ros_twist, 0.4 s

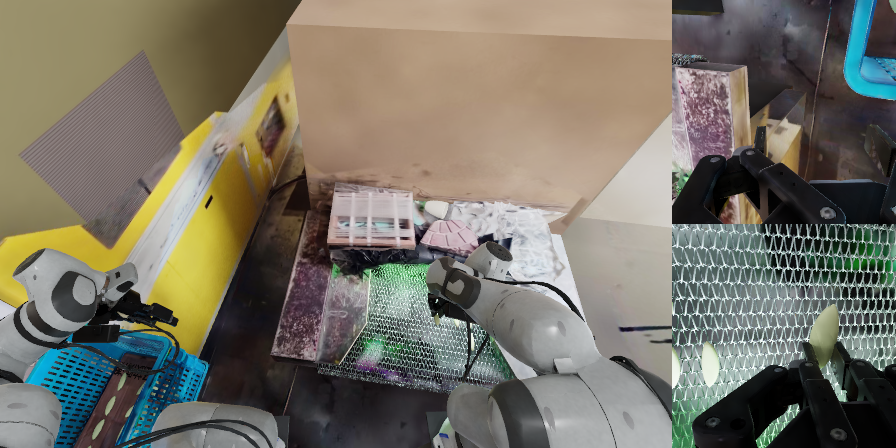R 333 -266 127, -5 24 -97, 17 96 23, 18. L 259 513 289, -1 -35 -93, 14 93 -35, 78. Camera -77 33 1129, 62 1 -79, -2 -100 -3

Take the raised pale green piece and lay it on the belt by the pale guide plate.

right_twist: {linear: {x: -0.036, y: -0.112, z: -0.078}, angular: {x: -0.38, y: 0.07, z: -0.04}}
right_gripper: {position: 0.000}
left_twist: {linear: {x: -0.074, y: 0.126, z: -0.021}, angular: {x: 0.33, y: -0.07, z: -0.05}}
left_gripper: {position: 0.078}
